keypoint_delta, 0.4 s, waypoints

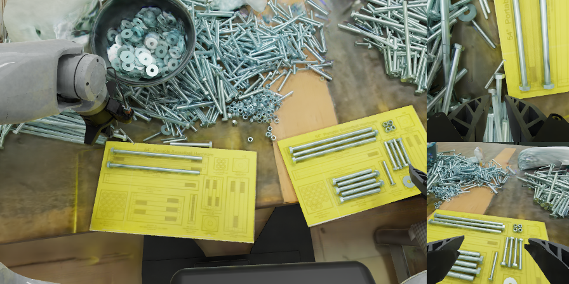R 441 649 179, -32 57 75, 92 1 39, 79. L -242 742 292, 0 100 0, -25 0 -97, 17. Camera 804, 0 94 33, 100 0 0

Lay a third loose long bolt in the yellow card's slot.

L505539498500499503498499494
